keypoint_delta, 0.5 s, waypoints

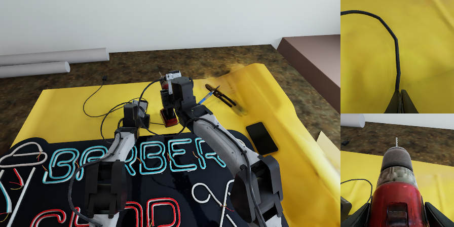R -5 486 547, -30 35 89, 95 -1 32, 51. L -133 684 578, 18 52 83, 98 0 -21, 2. Camera 706, 0 76 65, 100 0 0

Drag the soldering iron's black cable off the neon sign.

R498535508537498512460498486 L501497500493498503502498501
